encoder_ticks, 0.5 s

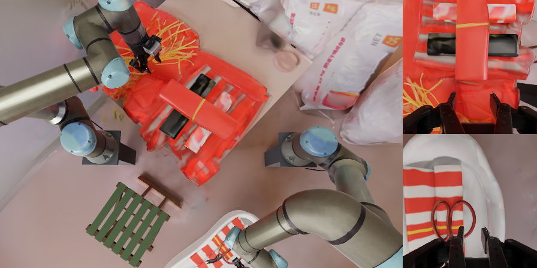R joints 231 -52 110 -148 -91 15, -523 -195 -90, 1 -1 -100, -80 -59 0, 30. L joints 32 -107 117 -104 -99 -114, 278 176 261, -10 -15 -98, -83 56 0, 55. Camera -171 -15 1084, 22 0 -98, 1 -100 0
4676,1454,3297,368,1016,2221,30,2412,826,3375,862,919,755,55

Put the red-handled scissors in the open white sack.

4677,1395,3293,431,1017,2221,30,2412,826,3375,862,919,755,55
